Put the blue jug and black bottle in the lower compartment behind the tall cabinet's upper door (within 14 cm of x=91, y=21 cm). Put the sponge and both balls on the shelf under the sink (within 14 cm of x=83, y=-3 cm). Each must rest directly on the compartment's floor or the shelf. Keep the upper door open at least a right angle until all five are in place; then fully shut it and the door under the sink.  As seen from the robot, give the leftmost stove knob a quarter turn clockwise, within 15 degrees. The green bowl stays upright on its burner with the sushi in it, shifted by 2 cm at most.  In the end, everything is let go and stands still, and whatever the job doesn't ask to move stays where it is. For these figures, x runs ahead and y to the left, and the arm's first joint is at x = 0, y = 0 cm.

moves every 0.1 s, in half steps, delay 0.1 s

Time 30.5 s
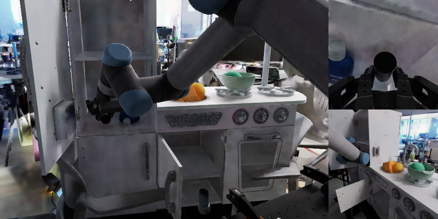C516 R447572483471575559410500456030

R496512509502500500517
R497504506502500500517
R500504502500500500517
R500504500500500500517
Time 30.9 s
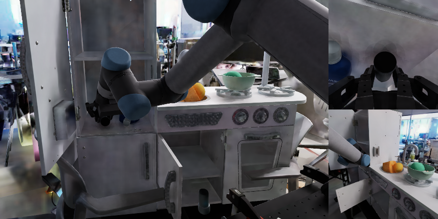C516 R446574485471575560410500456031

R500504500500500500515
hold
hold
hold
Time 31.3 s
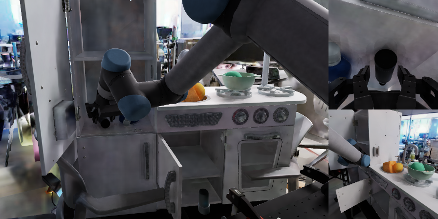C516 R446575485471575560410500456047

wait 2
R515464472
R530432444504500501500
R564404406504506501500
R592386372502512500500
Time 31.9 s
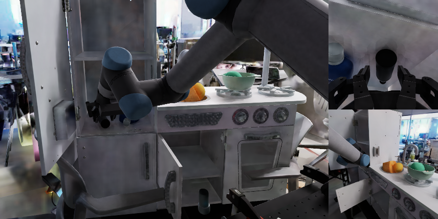C516 R448572482471575560410500456047

R618392352502520500521
R638404342500526500521
R657408359497520495521
R672410378493512493521
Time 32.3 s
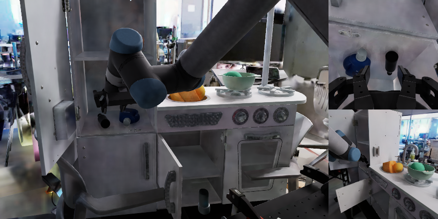C516 R461560466475574562407500463053

R686404426488494486510
R697400466483478479500
R702400495480466476500
R703400512478460474500
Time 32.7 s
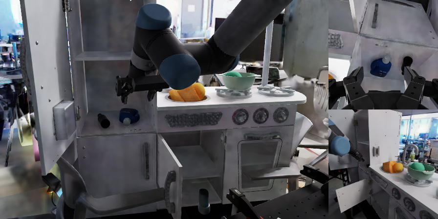C516 R482549456479578559407504462068

R703402524476460473500
R703404532476462475500
R702412552470470476500
R699418568465478478500
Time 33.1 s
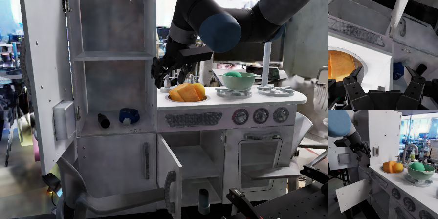C516 R506538460480586548416510447068

R693430591461488479500
R685440610457496480500
R679448625455502480500
R675456637453506481500
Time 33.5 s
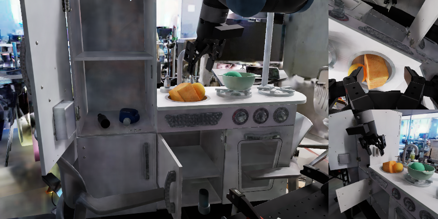C516 R530530471486594532420509440068

R672460638451508481500
R670464638451510481500
R655470631456504482500
R642478625460498483500
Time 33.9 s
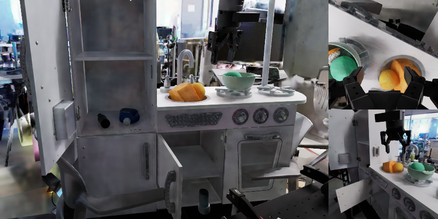C516 R550525488495599513419503442068

R607500619474476487500
R579520614483456491500
R549526590492454497500
R528526568498458500500
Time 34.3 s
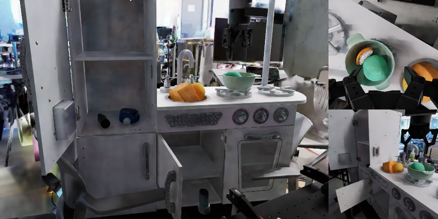C516 R564524503500600500424500436068

R515520543500470500500
R506512523500482500500
R502506513500490500500
R501502506
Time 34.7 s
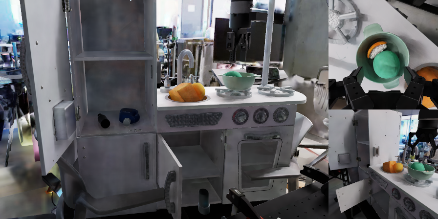C516 R566527509500600500434500425068

hold
hold
hold
hold
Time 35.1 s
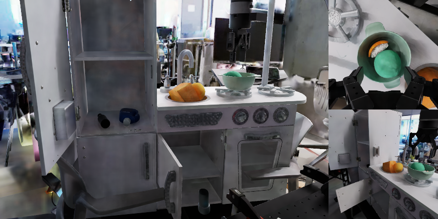C516 R566527510500600500435500424068

hold
R501514496500480500500
R499528494500458500500
R499546492500434500500
R500558490500414500500
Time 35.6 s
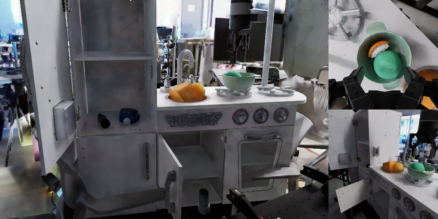C516 R567529510500600500440500420068

R500564490500422500500
R499564492500436500500
R499560494500462500500
R499558496500482500500
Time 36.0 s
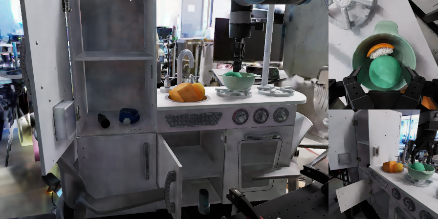C516 R567536509500600500468500405068

R498544498
R498530498
R498520498
R498512498
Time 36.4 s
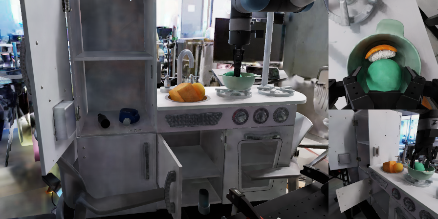C516 R567541509500600500473500404068

R498508498500500500460
R498504498500500500460
R500502498500500500460
hold
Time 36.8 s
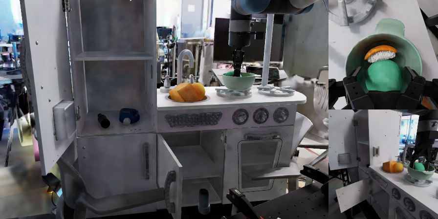C516 R567542508500600500473500404062

R500498500500500500460
R500496500500500500460
R500496500500500500460
R500496500500500500460
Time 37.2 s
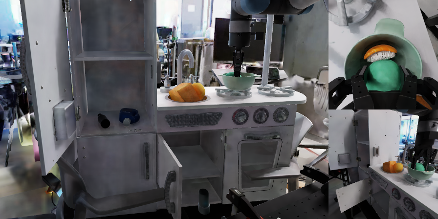C516 R567543508500600500473500404051

R500496500
R500496502
R500496502
R500496502
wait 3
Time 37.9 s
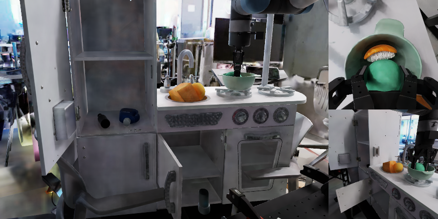C516 R567542508500600500473500404051

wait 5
R500466500
R500432498
R498390498
R499358496
R496354491502504500490
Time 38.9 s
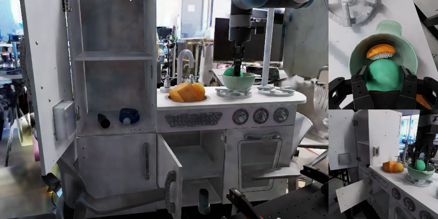C516 R567536508500600499473499404051

R492360486504504503490
R483408460507512507490
R471454436508518514490
R454510394513530521490
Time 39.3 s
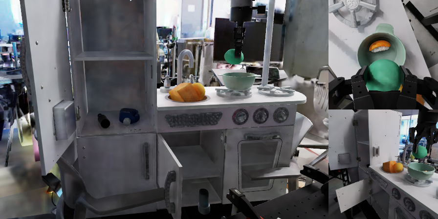C516 R566521507499600501471500404051

R442554360515540527490
R431576331516546533490
R426584312518550536490
R425588308522552538490
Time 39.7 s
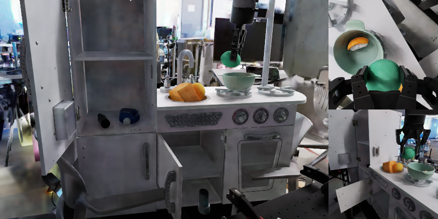C516 R559524492490599507457502410051

R425588308524552539490
R425602318527554539490
R427614330532554538490
R430634355534554537490
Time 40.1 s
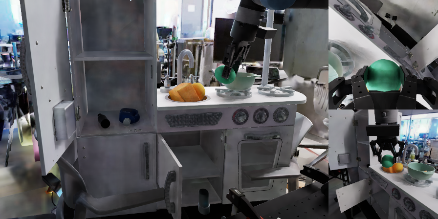C516 R550536470477595521438502422051

R432648378534554535490
R435666409533554532490
R437678434531552530490
R435694456526554525490
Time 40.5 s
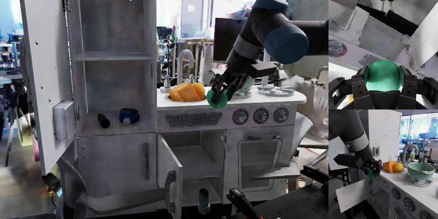C516 R541553456471587540421503438050

R434706470521556520490
R434706496516554515490
R432704518510552510490
R435686555509544504490
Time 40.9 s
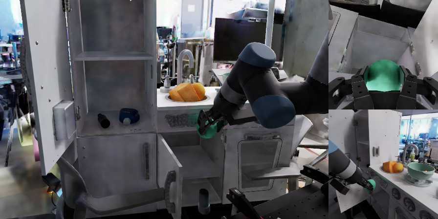C516 R533577454475580555409500458050

R439666589508536499490
R447642613513526496490
R455626628515518497490
R460616633524512500490
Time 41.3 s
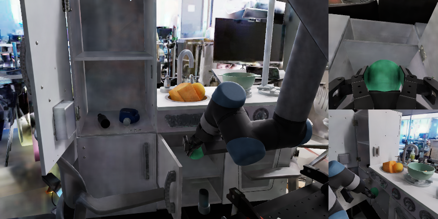C516 R526597463484577561404501473050

R464612634530508503490
R464606634537504509490
R462600633541502511490
R464578622532500512490
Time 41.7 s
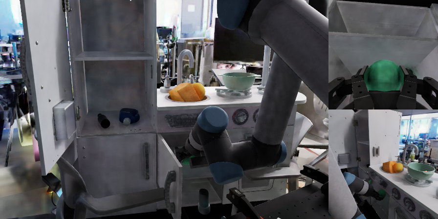C516 R521610480485569571403503477050

R468560610525498510490
R474540591517498507490
R478528577511498504490
R480520566508500503490
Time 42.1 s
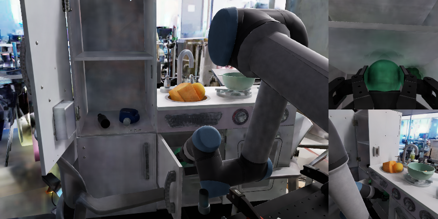C516 R516617493482559578403501477050

R480514555
R487512538
R491510525
R496508513500500500526
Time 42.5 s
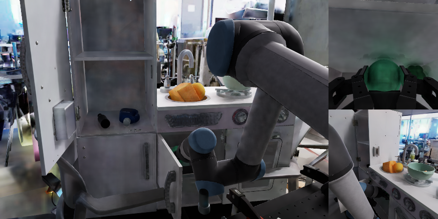C516 R514619501481557580403500477050

R499508506500500500526
R502508502500500500526
R502508500500500500526
R502506498500500500525
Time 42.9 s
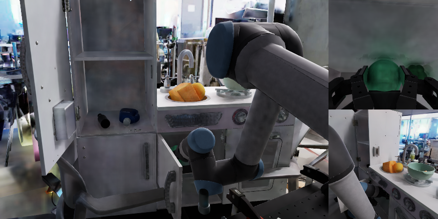C516 R513619502481557580403500477060

R502504498500500500509
hold
hold
hold
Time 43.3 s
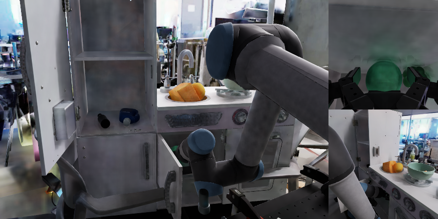C516 R513620502481557580403500477077

hold
R519496471498498500500
R539492442
R558476392489502492500
R573460355480508484500
R572428326459512477500
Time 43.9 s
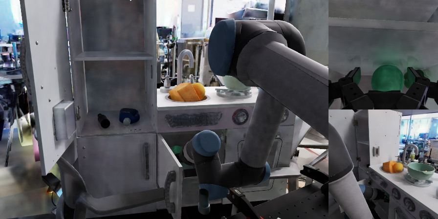C516 R517620495481558579403501477077

R571402307441514469500
R557374317439508475500
R547354328444500484500
R538330354457486492500
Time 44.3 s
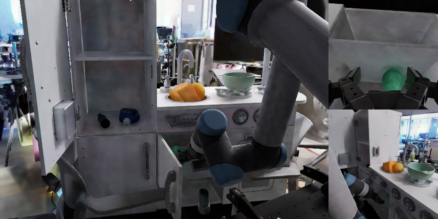C516 R526610475492575566402507480077

R530314377467472500500
R526296411477456502500
R523284437482444501500
R523278463484434497500
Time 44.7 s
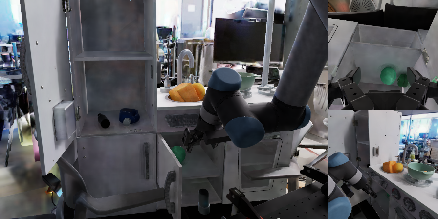C516 R530588460487584552405505470077

R524274480483428493500
R527272495480424488500
R530270503474420485500
R526292537474412475500
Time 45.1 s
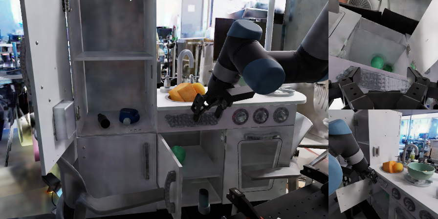C516 R532563457476589540418503443077

R521316567473404469500
R509366607483394460500
R501406640490386454500
R492448661501382451500
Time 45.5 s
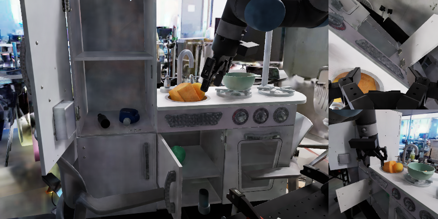C516 R535541465476595520447505416077

R487480674507380450500
R484492668510384453500
R484494658510390455500
R486500638509406463500
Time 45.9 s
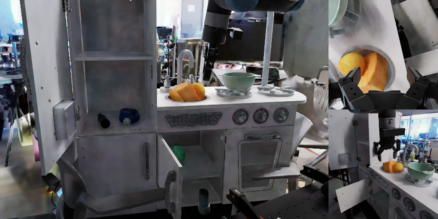C516 R534537485488598513495512401077

R486504622507420471500
R487510595505440481500
R489514573502458490500
R492510547501474494500
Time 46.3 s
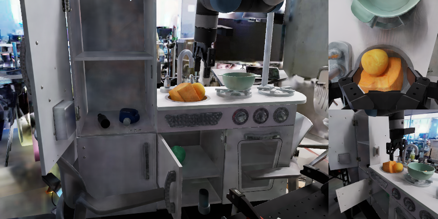C516 R532538500496599514531514406077

R493506527500484498500
R496502513500492498500
R497500506
hold
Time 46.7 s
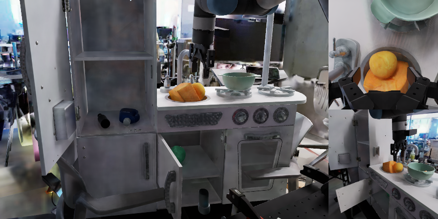C516 R531539505496599514539514409077

hold
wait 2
R493540503498496498500
R489582504497492495500
R488596508497492495500
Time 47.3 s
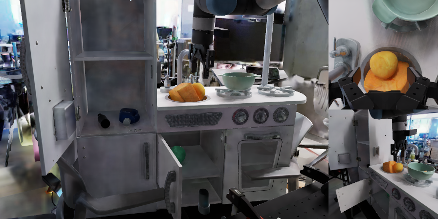C516 R531540505497599513540513409077

R490600508496492497500
R493584507
R497568506
R497548504
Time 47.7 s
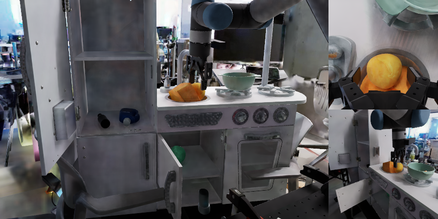C516 R530551506498599512543512411077

R498532502
R500520500
R500512498
R500508498500502500460
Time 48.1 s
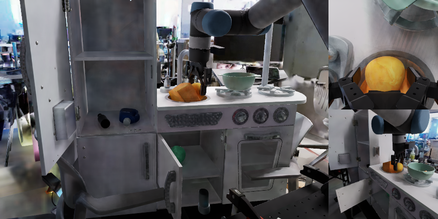C516 R530555507498599512544512411077

R500506498500502500460
R500504498500502500460
hold
R500500500500500500460
